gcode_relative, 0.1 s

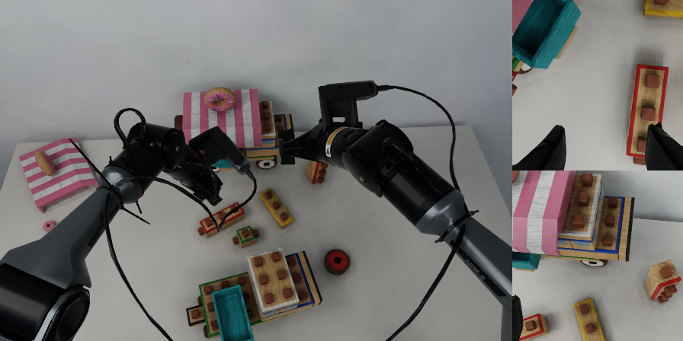R 410 -95 272, 66 19 -73, 17 -98 -10, 90. L 412 93 146, 28 -22 -93, -82 -57 -11, 45. Camera 14 15 800, 54 -3 -84, -5 -100 0

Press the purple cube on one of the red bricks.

T1 G91 G1 X0.0 Y0.0 Z0.0 A0.0 B0.0 C0.0 S91.2
T2 G91 G1 X-1.0 Y-5.9 Z-11.1 A0.2 B1.2 C-0.5 S45.5
